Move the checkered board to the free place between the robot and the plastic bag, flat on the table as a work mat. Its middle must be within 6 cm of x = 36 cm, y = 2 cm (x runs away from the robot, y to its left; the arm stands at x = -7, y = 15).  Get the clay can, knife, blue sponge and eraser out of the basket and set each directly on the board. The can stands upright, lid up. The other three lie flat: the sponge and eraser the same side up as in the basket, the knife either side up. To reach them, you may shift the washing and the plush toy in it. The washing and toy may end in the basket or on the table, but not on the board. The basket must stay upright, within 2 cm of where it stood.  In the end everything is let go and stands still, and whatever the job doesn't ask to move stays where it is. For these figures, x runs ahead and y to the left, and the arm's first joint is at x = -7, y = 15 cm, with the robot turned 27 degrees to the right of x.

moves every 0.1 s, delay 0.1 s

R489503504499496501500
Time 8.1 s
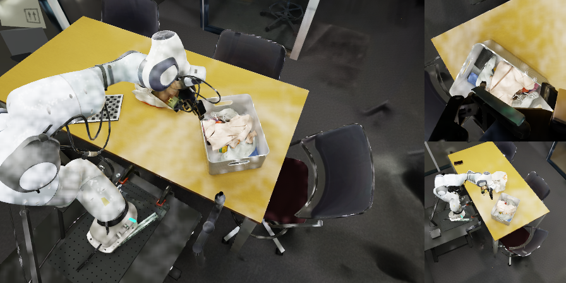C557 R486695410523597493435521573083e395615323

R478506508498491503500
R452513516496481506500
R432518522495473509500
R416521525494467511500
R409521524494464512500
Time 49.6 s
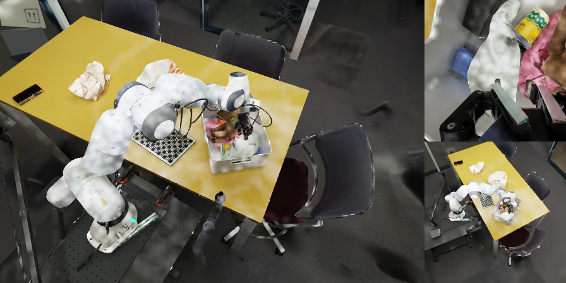C557 R544763428516595473446531578042e451647376

R510522500
R508517502
R507512503
R507508504
R506507504501500498460
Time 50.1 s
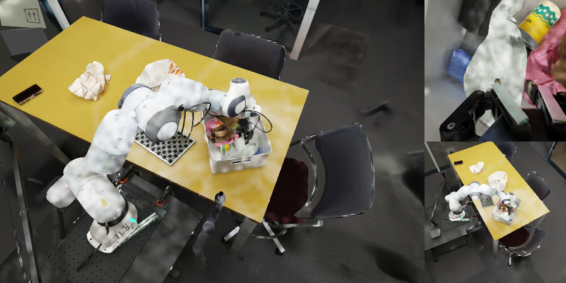C557 R545769427516595473446531578042e453650377

R506506504501500498460
R506506504500500498461
R506506504500499498471
R506506503500499498481
R505506503500500499489
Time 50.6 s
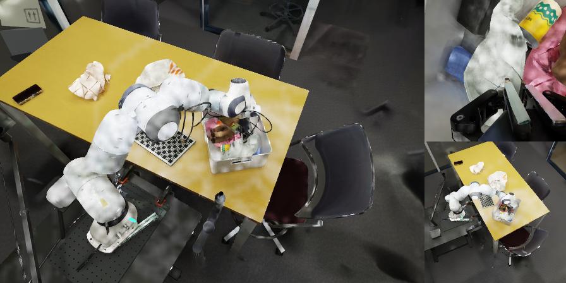C557 R545769427517595473446531578010e453650377

R504506503500500499491
R504506504500500499492
R503506504500500499492
R503506504
R503506504
R503507504
R503507504
R503507504
R503507504
R503507504
R503507504
R503507504
R503507504
R503507504
R503507504
R501499502
R499491500
R496480497
R493470495
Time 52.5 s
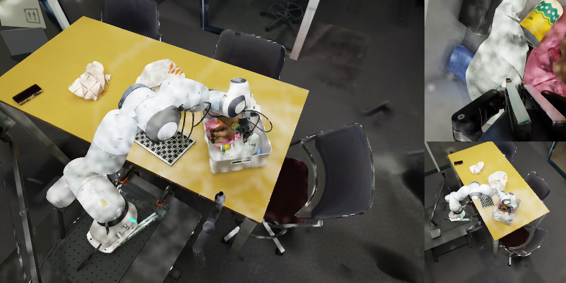C557 R546769427517595473446532578007e453650377

R489459494
R486452493
R485446492
R484444492
R484442492
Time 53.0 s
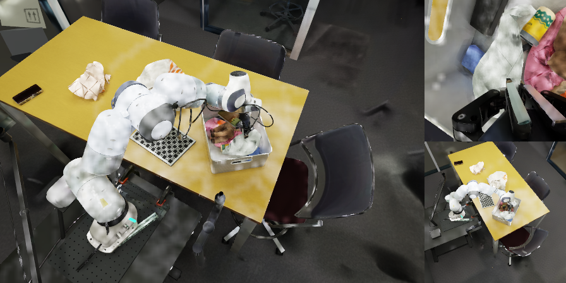C557 R545756427519595474448532579006e449644374

R484441492
R484438492499498502494
R484435492499497503494
R485432493499497503494
R485429495499497503494
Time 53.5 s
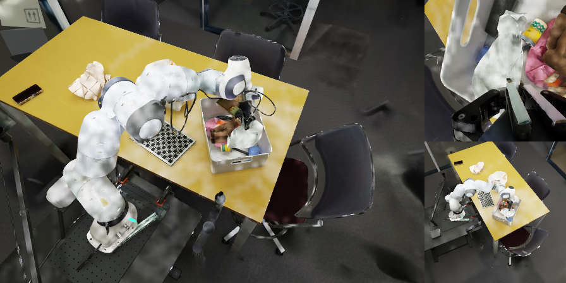C557 R544736425520594474449533580006e443635369

R482427500500497503494
R478427503500497504494
R456442515501498504494
R436458525502499505494
R417476534503500505495
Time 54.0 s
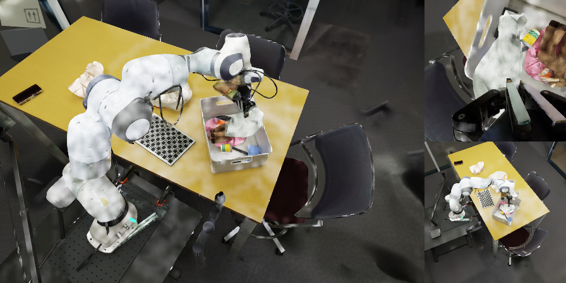C557 R538712426520594474449533580005e436629364

R406489536503502505495
R402495534503503505495
R401496530503503504495
R403495528503503504495
R403494527503504504495
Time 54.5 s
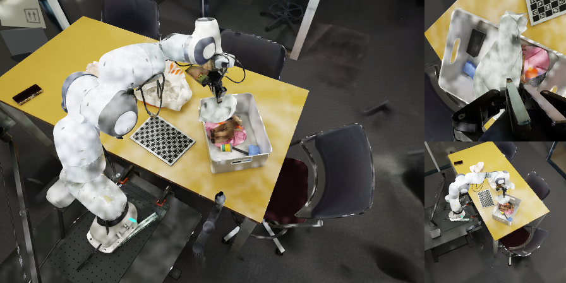C557 R507709443516596477449528581005e426624362

R404494526503504504495
R404494525502504504495
R405494523502504504495
R405495522501504503495
R405495520501504503495
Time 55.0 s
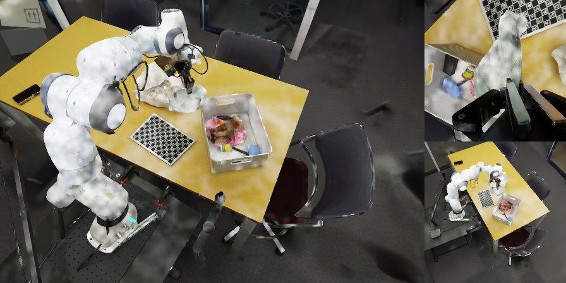C557 R473709457513597480452524584005e418621361

R405495519500505503495
R405495517500505503495
R406495516499505502495
R406496514499504502495
R406497514498504502495
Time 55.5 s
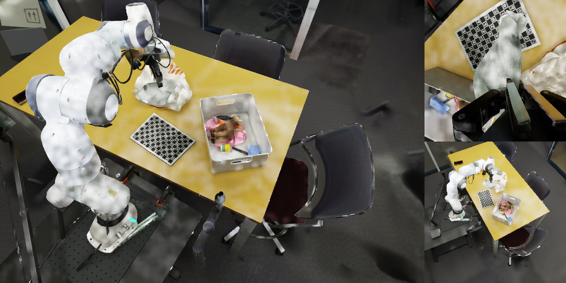C557 R437710466512597481456522587005e411621363

R406498514497504502495
R406499515496505502495
R406499516496505502495
R405499515495505502495
R405500515495505502495
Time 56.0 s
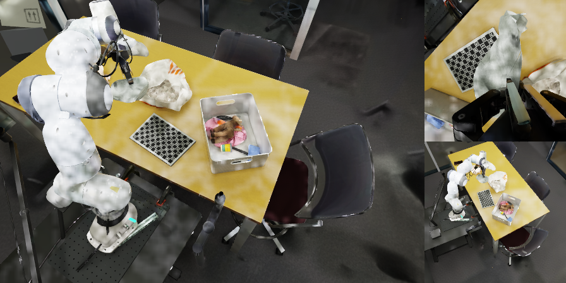C557 R406711471512597479460524589005e406622367

R404500514494505502495
R406505514494504502495
R407510515494504501495
R414523515494504501495
R420535515495504501495
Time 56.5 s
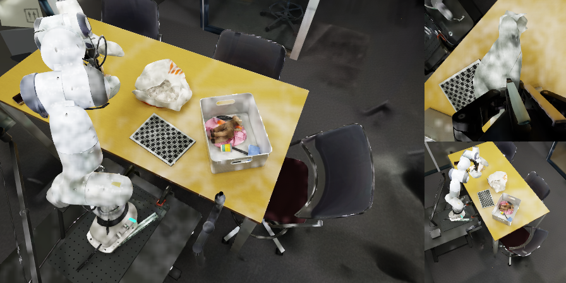C557 R367714475511596475465527590005e398630380

R434551514495503500495
R446562513496502500495
R460570513497502500495
R471575512
R481570511
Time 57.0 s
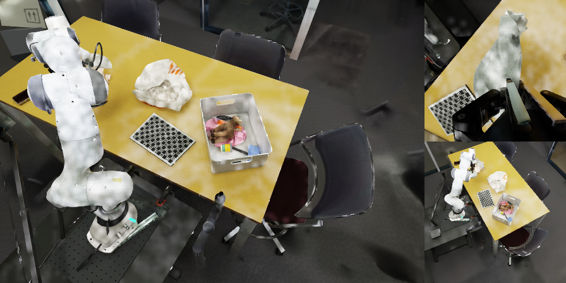C557 R344737477511595471468531589005e390644393

R487565509
R490551508
R491541507
R492526506
R493515506
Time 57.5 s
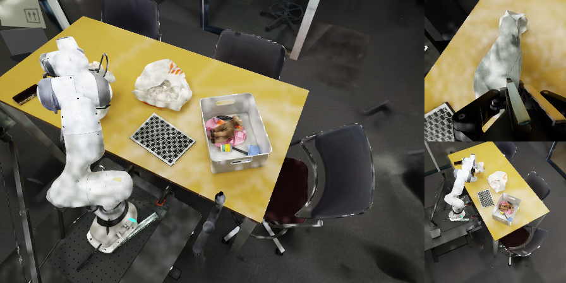C557 R341760479510595469469532589005e387654400

R495505505501499500540
R496499505501499500540
R497496504500499500540
R497496503500499500534
R497497502500499499524
